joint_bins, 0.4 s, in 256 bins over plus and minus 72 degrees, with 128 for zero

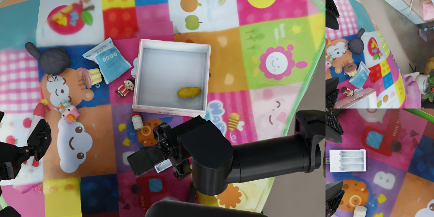R joints -51 -24 92 -118 19 70 64, 274 18 44, -5 16 -99, 93 38 1, 70. L joints 18 10 27 -154 -13 72 -55, 378 328 246, 79 -22 -57, -28 -96 -1, 82. Camera 160 43 1133, 22 -2 -98, -10 -99 0

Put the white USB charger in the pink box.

133 130 128 137 128 122 123 202 128 128 128 128 128 128 128 255
